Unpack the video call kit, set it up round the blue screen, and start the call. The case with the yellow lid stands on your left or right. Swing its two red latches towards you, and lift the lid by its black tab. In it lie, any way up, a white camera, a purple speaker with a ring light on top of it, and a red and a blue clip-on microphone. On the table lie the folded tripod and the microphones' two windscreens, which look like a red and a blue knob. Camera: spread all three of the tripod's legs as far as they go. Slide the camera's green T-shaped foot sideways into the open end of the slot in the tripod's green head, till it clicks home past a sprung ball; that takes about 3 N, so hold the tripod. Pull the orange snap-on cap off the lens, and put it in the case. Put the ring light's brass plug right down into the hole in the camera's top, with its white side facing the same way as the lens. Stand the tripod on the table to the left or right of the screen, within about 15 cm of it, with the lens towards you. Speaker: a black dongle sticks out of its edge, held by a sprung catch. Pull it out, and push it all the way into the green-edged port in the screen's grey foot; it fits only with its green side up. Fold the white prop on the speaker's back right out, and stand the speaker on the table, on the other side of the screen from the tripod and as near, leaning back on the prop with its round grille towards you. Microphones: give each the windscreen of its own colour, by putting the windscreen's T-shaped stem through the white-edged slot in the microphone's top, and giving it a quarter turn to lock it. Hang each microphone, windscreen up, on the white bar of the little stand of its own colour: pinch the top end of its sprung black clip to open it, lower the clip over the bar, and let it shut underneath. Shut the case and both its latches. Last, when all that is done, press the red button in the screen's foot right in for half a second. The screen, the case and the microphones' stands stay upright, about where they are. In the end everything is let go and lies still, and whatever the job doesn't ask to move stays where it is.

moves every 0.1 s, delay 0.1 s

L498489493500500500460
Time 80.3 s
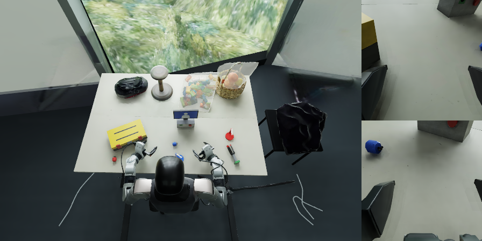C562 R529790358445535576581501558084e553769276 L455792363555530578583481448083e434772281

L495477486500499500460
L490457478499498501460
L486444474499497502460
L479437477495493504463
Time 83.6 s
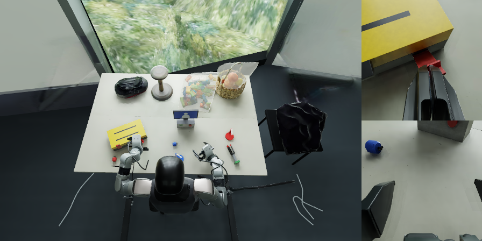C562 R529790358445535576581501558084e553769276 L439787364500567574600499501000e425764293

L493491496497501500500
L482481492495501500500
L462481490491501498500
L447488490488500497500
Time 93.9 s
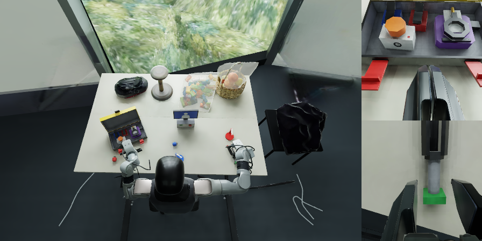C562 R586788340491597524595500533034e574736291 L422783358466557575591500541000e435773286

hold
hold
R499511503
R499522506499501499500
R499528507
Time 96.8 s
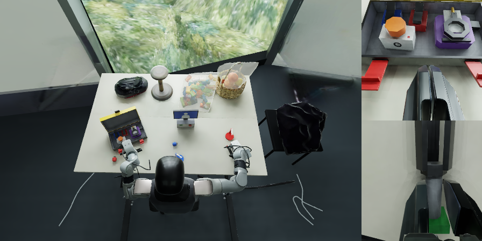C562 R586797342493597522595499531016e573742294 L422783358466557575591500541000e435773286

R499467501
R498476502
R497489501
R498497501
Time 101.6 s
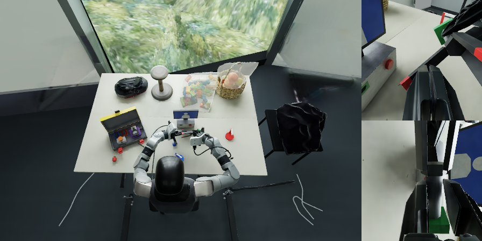C562 R519772374441554561495423564016e567750303 L508773375592522532536486408000e446764319

R502500501 L519489465501503498500
R502500501 L526501471
R502500501 L528508473
L519507482
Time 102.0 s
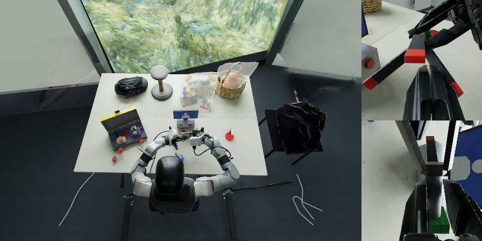C562 R519772374441554560496423564016e567750303 L512771364592521533536486408000e443767313

L510504490
R499498501 L492494502
R499498501 L477486513
L485477519
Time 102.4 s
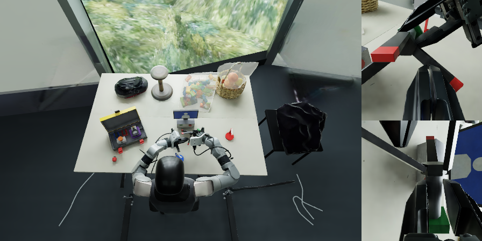C562 R519772374441554561496423564016e567750303 L513771363592521532535487407000e444768313

L500474519
L515474515
L518475514
L512485509
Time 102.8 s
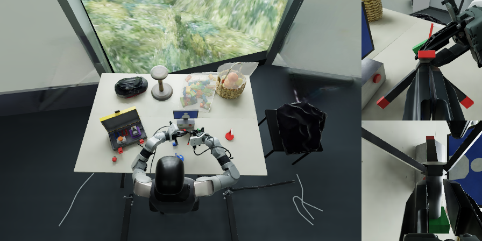C562 R519771374441553561496423563016e567750303 L513762370593521531534487407000e444763319

R500502499 L505494504
R497503496 L491507495
R497503497 L479519488
L468513482
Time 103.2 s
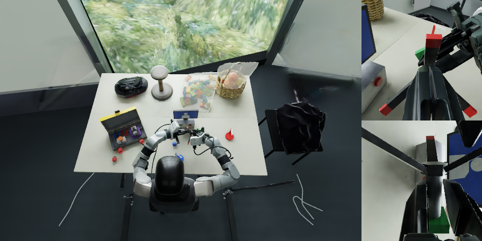C562 R519771374441553560496423564016e567750304 L512763371592522532535485408000e445761320

R503500502 L462500482
R503500502 L476492488
R503500502 L493492492501502498500
R503500502 L502495497
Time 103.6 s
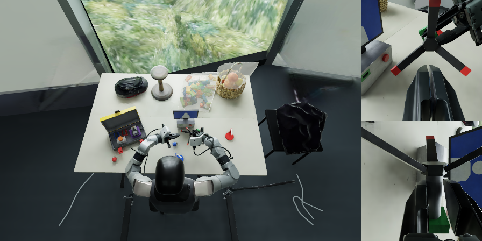C562 R518771374440553560495423564016e566750304 L501765366592522532536486408000e436763313

R502500501 L501498498
L500498499
L500498499
L500499499
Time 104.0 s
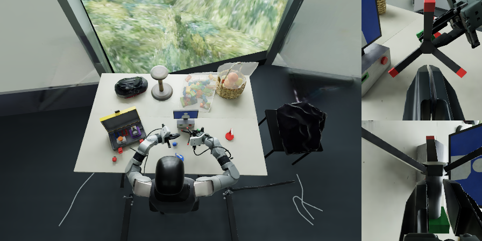C562 R519772374441554560496423564016e566750303 L501764366593521532535486407000e436764313

hold
hold
L485501496497495501540
L470501493495490502540
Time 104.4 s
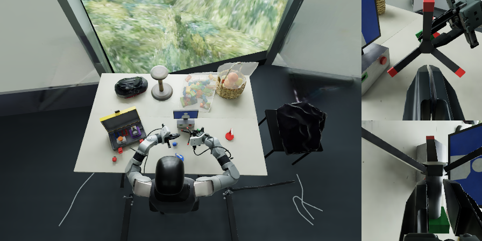C562 R519772374441553561496423564016e566750303 L501764365593521531535485407005e435763312

L448503490491482504540
L435502488488476506539
L426504488486472507526
L425503489486472507510
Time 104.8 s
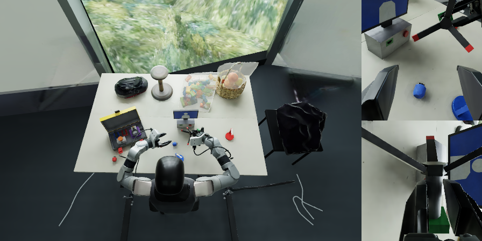C562 R519771374441553561496423564016e566750303 L481767362581533549557478421064e426762302

L423506492485470508500
L421508493485469509500
L420512494483468510500
L418516496482467510500
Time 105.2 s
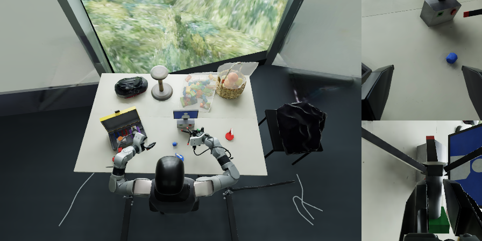C562 R519771374441553561496423564016e566750303 L454770360555551566583474451069e419758292

L418521499480465511500
L417526500478464512500e490477504
L420531505476464512500e491474514
L422536508475464512500
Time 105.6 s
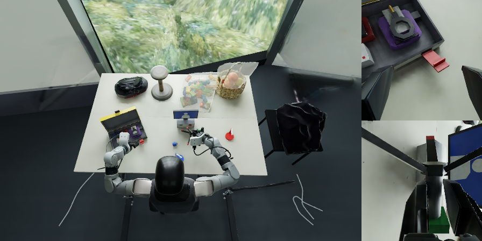C562 R519771374441553561496423564016e566750303 L426775361517572568598483493069e417752293

L440537511478469510500
L450538508479474510500
L467529500485484508500
L479519493491491505500
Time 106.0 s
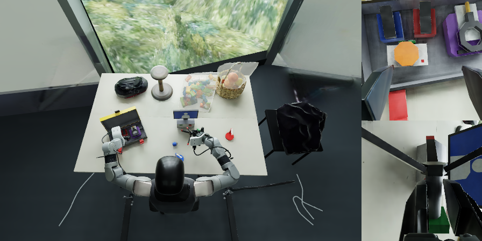C562 R519771374441553561496423564016e566750303 L409784368490585552596494527069e418747304

L488510492495496503500
L493504496498498502500
L494503496498498502500
L495503497
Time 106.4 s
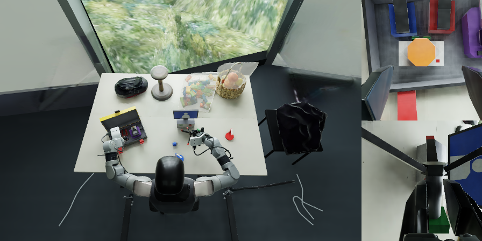C562 R519771374441553561496423564016e566750303 L406787367486587547595498532069e418747306

L496502498
L497501498
L498501499
hold
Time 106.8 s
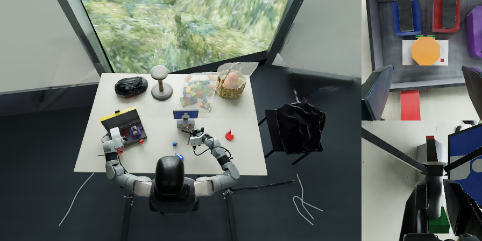C562 R519771374441553561496423564016e566750303 L406788366485587547595499532069e418747306

hold
hold
hold
L498510506
L496520511
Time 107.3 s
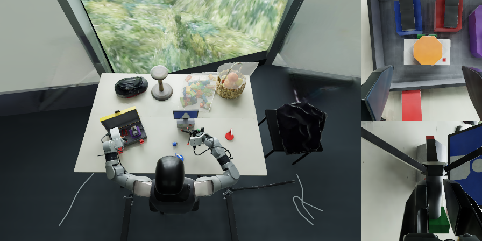C562 R519771374441553561496423564016e566750303 L405789366484587546594500533069e419747306

L494524514
L494524513
L495516508
L497508503
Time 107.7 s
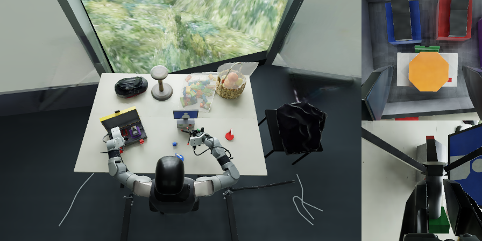C562 R519771374441553561496423564016e566750303 L404796370484587546594499533069e421747309

L499502501
L502500502
L502500501
L502499502
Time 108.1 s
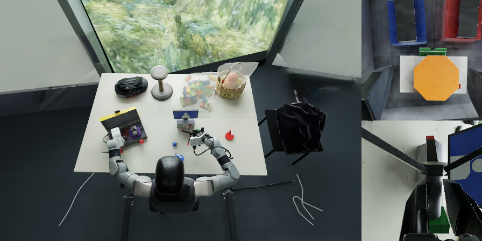C562 R519771374441553561496423564016e566750303 L403797370483587546594500534069e421748310

L502499502
L501499501
hold
hold
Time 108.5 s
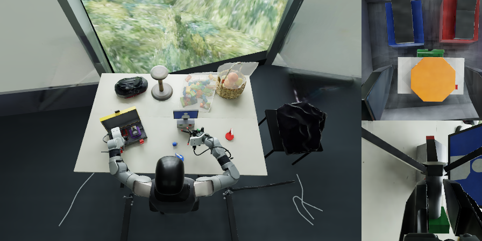C562 R519771374441553561496423564016e566750303 L403797371484587546594500533069e421747310

L501500500500500499460
L500500500500500499460
L500500500500500500460
L500500499500500500460
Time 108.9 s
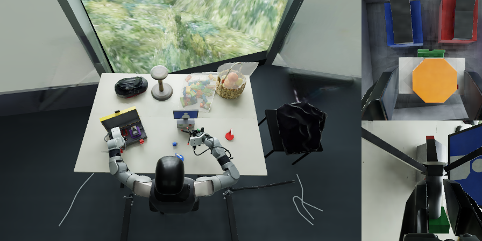C562 R519771374441553561496423564016e566750303 L403797371484587546594500533054e421747310

L500500499500500500460
L501500500500500500460
hold
hold
